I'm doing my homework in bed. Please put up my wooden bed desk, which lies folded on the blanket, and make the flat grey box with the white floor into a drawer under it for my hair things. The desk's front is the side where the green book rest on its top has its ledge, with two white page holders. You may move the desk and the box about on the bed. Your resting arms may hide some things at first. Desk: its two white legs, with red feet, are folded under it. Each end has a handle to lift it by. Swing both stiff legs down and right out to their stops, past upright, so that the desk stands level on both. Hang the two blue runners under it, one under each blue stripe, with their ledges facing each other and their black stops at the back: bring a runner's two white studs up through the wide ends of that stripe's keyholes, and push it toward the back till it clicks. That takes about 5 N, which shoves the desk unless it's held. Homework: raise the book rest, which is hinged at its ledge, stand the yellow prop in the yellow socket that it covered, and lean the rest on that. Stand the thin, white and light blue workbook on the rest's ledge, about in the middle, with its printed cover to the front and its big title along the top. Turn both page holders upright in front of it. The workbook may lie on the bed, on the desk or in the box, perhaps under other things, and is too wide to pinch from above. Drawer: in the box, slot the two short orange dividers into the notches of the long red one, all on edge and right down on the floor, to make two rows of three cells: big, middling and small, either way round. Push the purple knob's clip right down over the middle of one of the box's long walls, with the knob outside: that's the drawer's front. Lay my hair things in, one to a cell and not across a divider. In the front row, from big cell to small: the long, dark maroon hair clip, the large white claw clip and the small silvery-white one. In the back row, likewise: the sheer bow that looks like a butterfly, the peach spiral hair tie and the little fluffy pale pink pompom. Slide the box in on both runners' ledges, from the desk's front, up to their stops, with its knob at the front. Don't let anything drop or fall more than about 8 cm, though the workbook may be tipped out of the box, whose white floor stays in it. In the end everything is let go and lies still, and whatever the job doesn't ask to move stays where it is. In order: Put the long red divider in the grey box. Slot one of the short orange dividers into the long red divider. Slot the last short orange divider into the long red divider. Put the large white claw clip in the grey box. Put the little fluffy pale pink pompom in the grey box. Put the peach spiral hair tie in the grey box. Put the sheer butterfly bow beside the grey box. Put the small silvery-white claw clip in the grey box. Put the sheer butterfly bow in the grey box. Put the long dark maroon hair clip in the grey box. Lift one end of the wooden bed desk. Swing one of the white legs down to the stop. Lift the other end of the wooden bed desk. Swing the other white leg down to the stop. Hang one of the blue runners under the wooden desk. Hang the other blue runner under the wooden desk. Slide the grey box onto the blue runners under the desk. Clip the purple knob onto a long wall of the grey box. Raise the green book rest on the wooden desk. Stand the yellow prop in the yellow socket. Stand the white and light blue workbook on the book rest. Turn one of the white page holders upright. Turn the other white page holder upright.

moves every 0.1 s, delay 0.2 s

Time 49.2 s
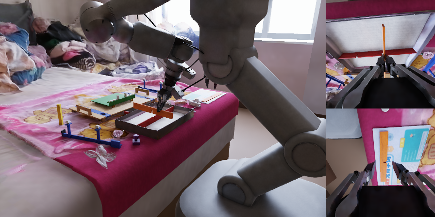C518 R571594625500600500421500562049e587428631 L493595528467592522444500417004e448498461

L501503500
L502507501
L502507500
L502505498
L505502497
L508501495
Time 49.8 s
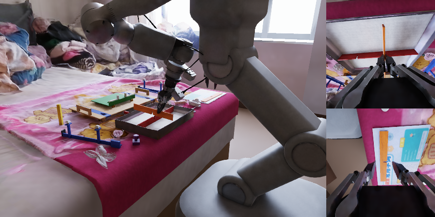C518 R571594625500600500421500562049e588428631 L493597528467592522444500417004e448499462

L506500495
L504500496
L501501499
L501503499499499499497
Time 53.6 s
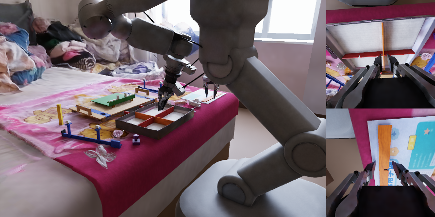C518 R571608625500600500421500562050e585443635 L495592527471594520444500417015e446495462

L498498500
L498499499
L499498499
L499498500
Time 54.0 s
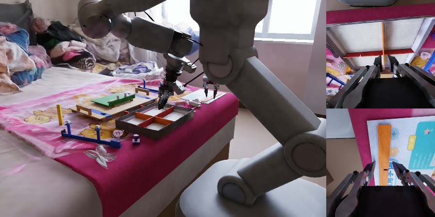C518 R571609625500600500421500562051e585443635 L496591527471594520444500417015e446494463

hold
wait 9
R500502500500500500464
R500502500500500500464
R498501502501500501473
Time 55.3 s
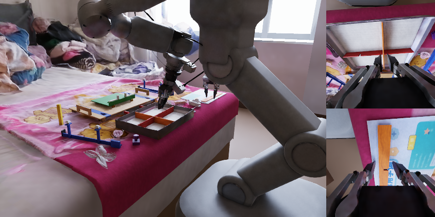C518 R571608625501600499421501562043e585443635 L495590527471594520444500417015e446494463

R497499502501500501487
R500499500500500500487
R500499500500500500487e498504500
hold
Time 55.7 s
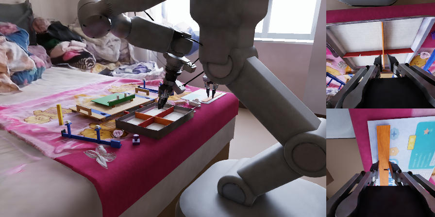C518 R571608625500600500422500562029e585443635 L495590527471594520444500417015e446494463

hold
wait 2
R499485499 L491499508504502500506
R498470499499501501490 L483497516509504500506
R497463499 L478497517511504500505
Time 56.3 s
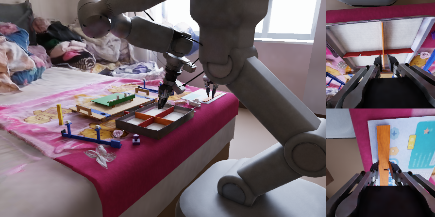C518 R571606625500600500422500562029e586440634 L494590529472593523443503418017e446493460

R499477499 L487499508506503500500
R491480496496504502490 L485498510507503501500
R486474493493508503490 L481497519511505500500
R481472497494508504490e525482493 L477498515510504501500
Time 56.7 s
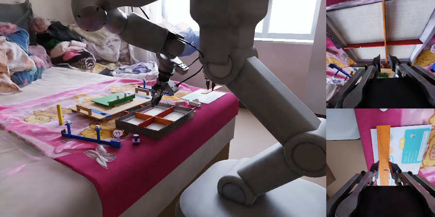C518 R570595623499600496424502564029e591430632 L488588535473589537438514422022e445487451

R478475494493508504490e523488494 L477498515510504501500
R473477492492509504490 L478498517510504500500
R470477493493509504490 L475499517510504501500
R469480493494508504490 L476498518511505501500
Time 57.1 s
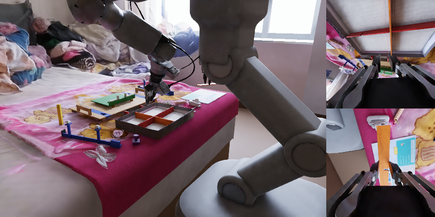C518 R561584620493599485432506573029e598425630 L479587543476582552434526430022e445482443

R468483492494508504490 L476499515510504501500
R468484491493508504490 L475499515510504501500
R480490496496505503490e508503500 L484500509506502501500
R479492496497504503490e506505501 L482501509506502501500
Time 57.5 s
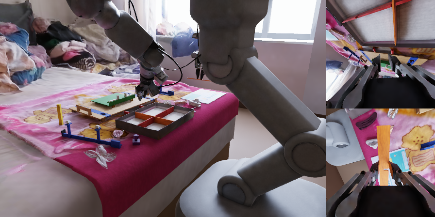C518 R548576616485596476442511581029e600423629 L471585551481572567429537440022e446479437

R472490491495506503490 L483498516510504500500
R466488489494507503490 L475499515510504501500
R480493494496504501490 L484501508506502501500
R480495494496504502490 L483501509506502501500e503505496
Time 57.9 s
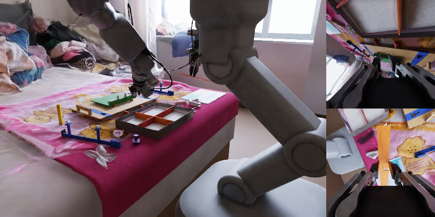C518 R537572613479594472448514585029e601425629 L465584557484563576426543449022e447479435

R472494491495506502490 L484499515509505500500
R467493488494507503490 L475500516510504501500
R479496493496504502490e499509503 L483502509506502501500
R480498493497504501490 L495504502
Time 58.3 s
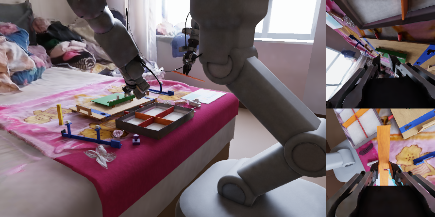C518 R526569609473591467455519587029e599427630 L457582563487552584423549458022e448480434

R471496490495506502490 L502502500
R466495488494506503490 L503501501
R480498494497503502490 L502501501
R480499493497503501490 L502501501
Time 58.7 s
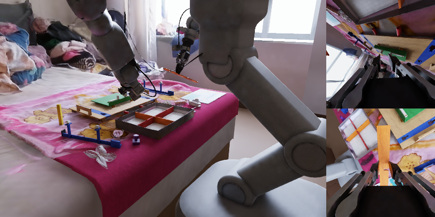C518 R516567605468587463461524589029e596430632 L455583563487551585423549459022e448481435

R471499490495506502490 L502501501
R465498488494506503490e488515505
R479500493496504502490
R479500493497504502490
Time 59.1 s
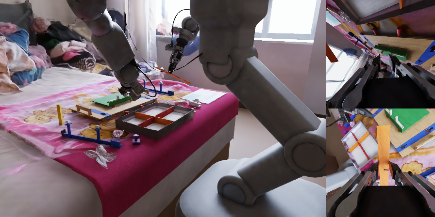C518 R505566601463584460467528590029e592433633 L456583564488551585423549459022e448481435

R471500490495506502490
R466499487494506503490
R479501493497504502490
R479502493496504501490
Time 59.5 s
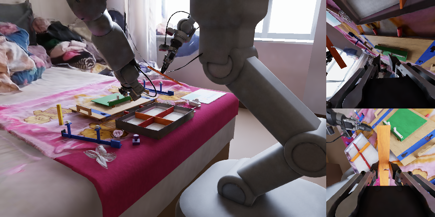C518 R494566597457579458473533590029e587438634 L456583564488551585423549459022e448481435

R470502490494506502490
R465503488494507503490
R480503492496504502490
R480504492496504502490
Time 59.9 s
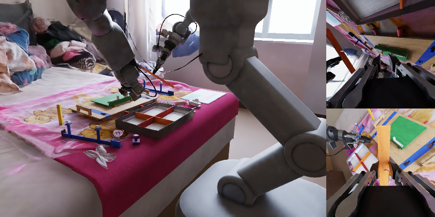C518 R482566594451575456480539590029e581443634 L456583564488551585423549459022e448481435

R471504491494507503490
R466505487493507503490
R479505493496504502490
R479506493496505502490e493519500
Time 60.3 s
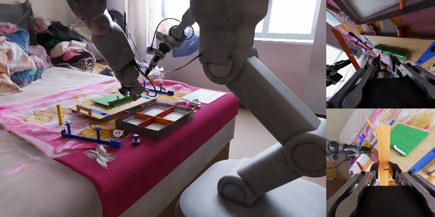C518 R472567590444570455485546588029e576449634 L456583564488551585423549459022e448481435

R471508492494508503490
R467509487492508504490
R470511488492509504490
R474512491492509503490
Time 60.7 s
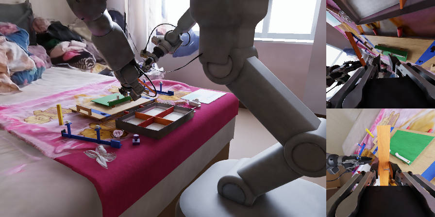C518 R461570586437563455491552585029e571457634 L456583564488551585423549459022e448481435

R480512492493507502490
R485509495496505502490
R489508496496505502490e486508495
R490508497495505502490e485506494
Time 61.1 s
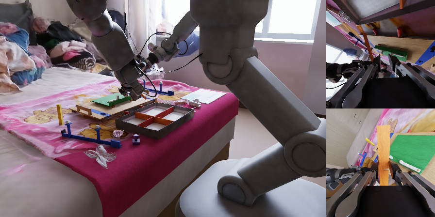C518 R452574583430556456498560580029e566466632 L456583564488551585423549459022e448481435

R494510497497503501490
R495508499498503501490
R495506498497503501490
R494505497497503501490e488502495
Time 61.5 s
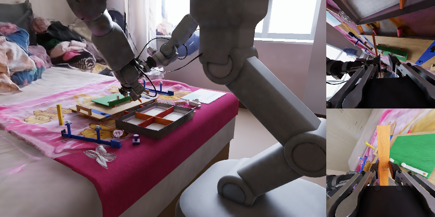C518 R448577582426552458501564577029e561469630 L456583564488551585423549459022e448481435

R495505498498503501490e486500494
R496506498499502501490
R498504500
R500502499
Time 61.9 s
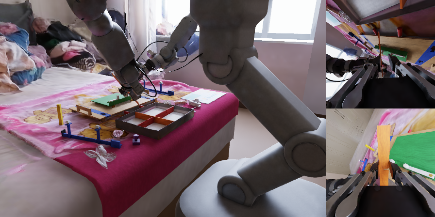C518 R446578581423550460504566575029e558471629 L456583564488551585423549459022e448481435

hold
hold
L500503509
L500505517501500501500
L500504518
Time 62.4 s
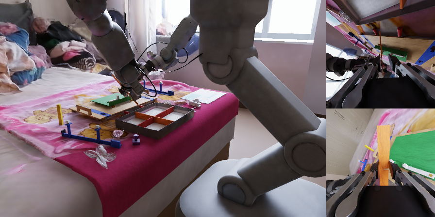C518 R446579581423549460504567575029e558471629 L456583565488551585423549459022e448482436

L500505513
L499503507
L498503506
L497504506
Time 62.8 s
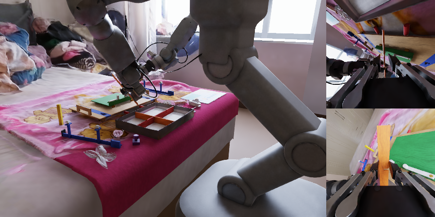C518 R446578581423549460504567574029e558471629 L457585571488550586422549460022e447485441

L498503507
L498504506
L498504506
L498504505
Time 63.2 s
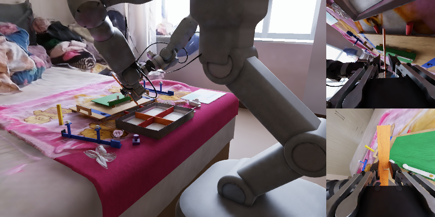C518 R446578581423549460504567574029e558471629 L456586573488550586422549460022e446486444

L498503504
L498501501500499500478
L499500500500499500478
L499500500500500500488
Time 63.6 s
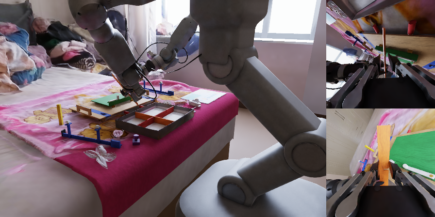C518 R446579581423549460504567574029e558471629 L456587575487550585422549460012e446487445

hold
hold
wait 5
R500500499500500500516
R500500499500500500516
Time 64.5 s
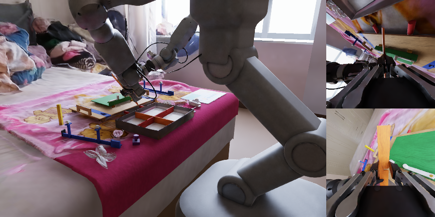C518 R446578581423549460504567574029e558471629 L455587575487550585423549460003e446487446

R500500500500500500513
hold
hold
hold
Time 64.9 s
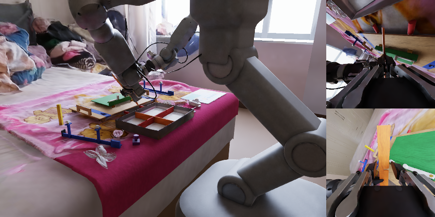C518 R446579581423549460504567574044e559471629 L456587575487550585423549460004e446487446

hold
R512493506
R523485512
R528482516
R531492509501501495526 L506495496496498500497
R535504505502503490526e511474505 L513491493491496500497
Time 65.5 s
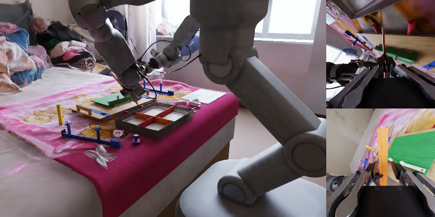C518 R453574585423549460504567574044e564466631 L456587575487550585423549460004e446486446

R535507501503503489518e508475503 L519486494490497498497
R536507502503503489505 L524486493490497498497
R536507502503504488500 L525488490490496499497
R536507502503504488500 L531489491491497499497
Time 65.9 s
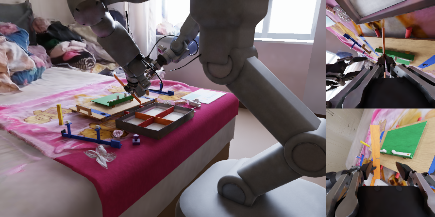C518 R467577588429562466518562577069e570457634 L460585571482563576426542447004e445484446

R535506501502503489500 L534492491491498499497
R536508503503504489500 L536494489491498498497
R535508503503504489500 L536495488491498498497
R536507502502503488500 L535497488491497498497
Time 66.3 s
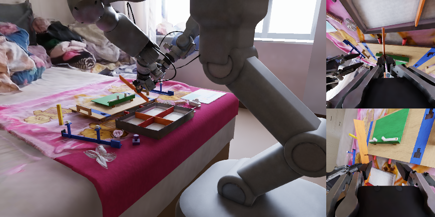C518 R481581590439575474533554578069e574451634 L472582565479574564430534438004e444484450

R536507503503504488500 L535498488491497498497e502516520
R535507504503504489500e512492501 L536500487491498498497e503518521
R535507502503504489500e512494501 L537503487490497498497
R535507504503504489500 L536505487490497499497
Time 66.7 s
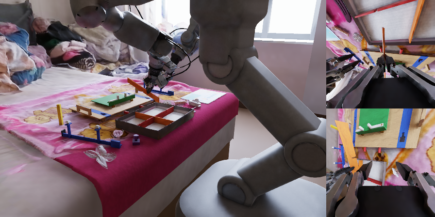C518 R496584591452586480546543578069e578446634 L484582559477582552434526430004e444488458

R535507501503503489500 L535506488491498498497
R536508503503504489500 L532510487490497498497
R535508503503504488500 L529512488489496499497
R535508503503504488500 L528513489490497499497
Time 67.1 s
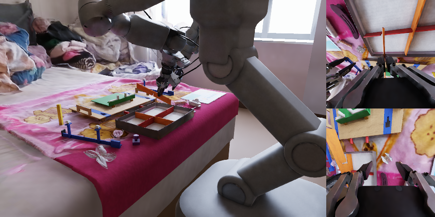C518 R511588593466593488557531576069e580444634 L497585553476590537438515423004e446495471

R534507503503503489500e506501501 L522515491490497499497e509509535
R535507503503503489500e508503502 L518518492489496498497e509505535
R531507502502504490500 L512517496490497500497
R520505500501503494500 L506512497494498501497
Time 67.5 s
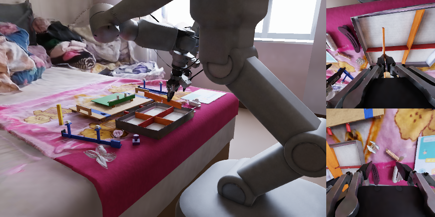C518 R526591596482598494565516574069e581443634 L507591549477595522442505419004e450500483

R517504501501502495500 L503505498
R518504502501502494500 L501502498e497489511
R517504501502501494500e508508502 Le496486513
R514504501501501495500e511510503 L498500502
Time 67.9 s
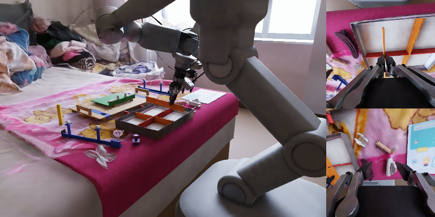C518 R534593596491599497570509571069e582444635 L509594547477596516444500417004e452501489

R509503498500501497500
R507502501501501498500
R507502501501501498500 Le498491507
R508502501501501497500e508506502 Le497489509
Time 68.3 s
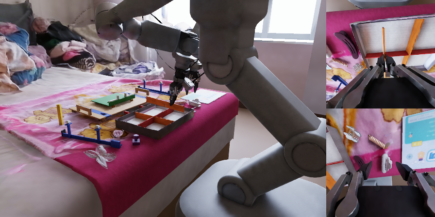C518 R538594597496600499571504571069e584446635 L509594548476596516444500417004e451498492

R509502501e510508502 L498499501
R506501500500501498500
R504501500
Re503503500
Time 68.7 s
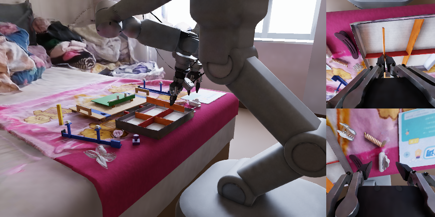C518 R541595597500600500572501569069e586448636 L509594548476596516444500417004e451496494

Re504502501
hold
hold
hold
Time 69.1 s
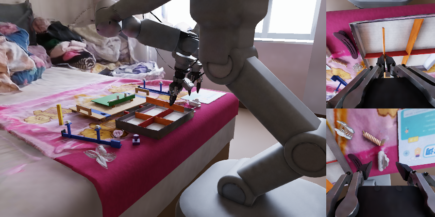C518 R542595597500600499572500569069e586449636 L508594548476596516444500417004e451496494

L503504501500499499497
L505509502
L504509501
L502505499
L503502497
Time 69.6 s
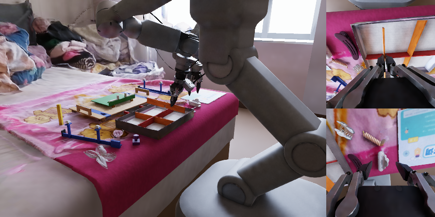C518 R542595597500600500572500570069e586449636 L510596548477596516444500417004e451497494

L506502495
L506501495
L503501497499501499497e499497503
L501502499e499496502
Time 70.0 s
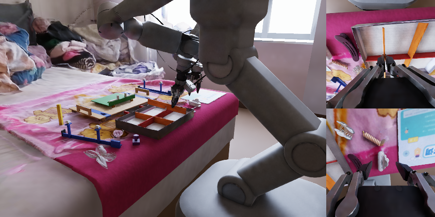C518 R542595597500600500572500570069e586449636 L511597548476596516444500417004e452497495

L499503500499500499497
L499506500
L498508500
L499510499499500499497
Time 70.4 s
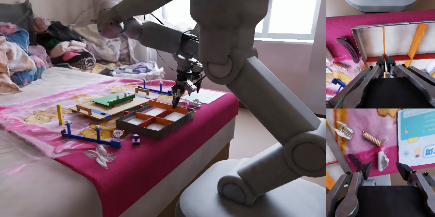C518 R542595597500600500572500570069e586449636 L512598548478596515444501417004e452497495

L499511498
L497507498
L498507498499499499497
L498508499
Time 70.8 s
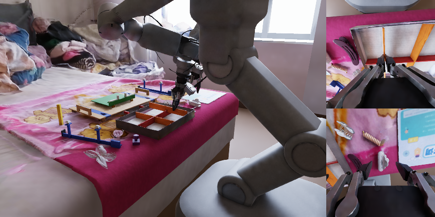C518 R542595597500600500572500570069e586449636 L512601548479597515444501417004e452498495

L498507499
L499509497498500499497
L498510498
L497509499
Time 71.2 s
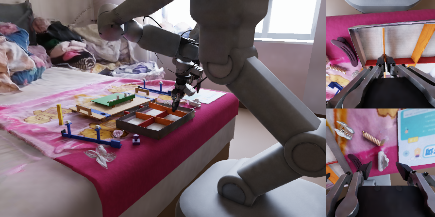C518 R542595597500600500572500570069e586449636 L512603548481597514444501417004e452499494

L498509498
L498508498
L497508498
L497508498
L498508498
L498508498
L497507498
L500500500
L500500500
L500496500
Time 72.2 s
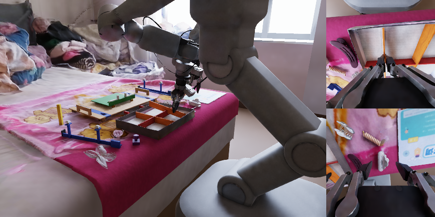C518 R542595597500600500572500570069e586449636 L512603548481597514444501417004e453499494

L499496500
L499497500
hold
hold
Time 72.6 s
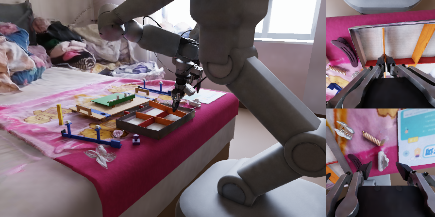C518 R542595597500600500572500570069e586449636 L512602548481597513444500417004e452499494

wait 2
L499498499499500497497
L499497498497500495497
L497496499497499494497
L497497499497499494497
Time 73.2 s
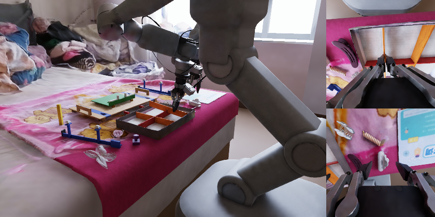C518 R542595597500600500572500570069e586449636 L512601547485598511444500417004e451498493

L496499500498499497497e495490501
L497500502e498492506
L498500502
hold
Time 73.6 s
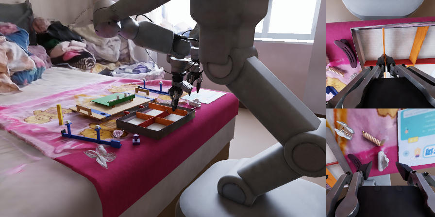C518 R542595597500600500572500570069e586449636 L511600546490599508444501417004e450496491

hold
hold
hold
hold
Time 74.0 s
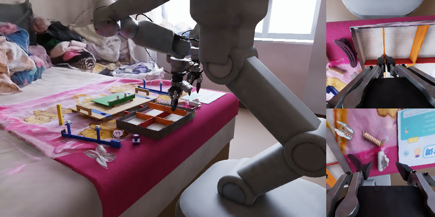C518 R542595597500600500572500570069e586449636 L512601547490599508444501417004e450495491

hold
L500503500499501500497
L500505499499502500497
L500507499
L500507499499501499497e500496505
L500507499e500495506
L497506501
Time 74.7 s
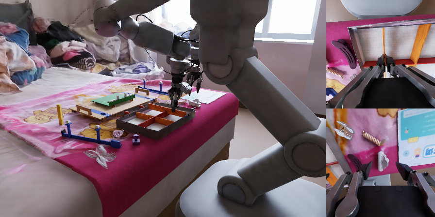C518 R542595597500600500572500570069e586449636 L512603546491599507443500418004e450495492

L499507500499500499497
L501508500
L500505499
L501503499
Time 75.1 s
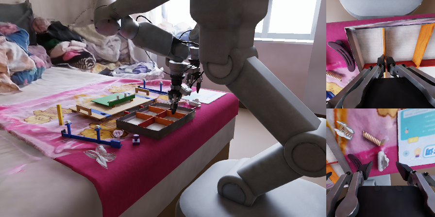C518 R542595597500600500572500570069e586449636 L511605547492599506443500418004e450494493

L501503499
L501503499
L501503499
L501503499
L501503499
L501503499
L501503499
L501503499
L501503499
L501503499
L501503499
L501503499500500500514
L501503499500500500513
L501502499499500500510
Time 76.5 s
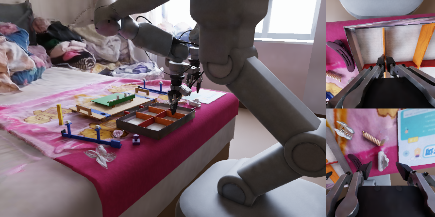C518 R542595597500600500572500570069e586449636 L511606547492599506443500418006e450495493

hold
hold
hold
hold
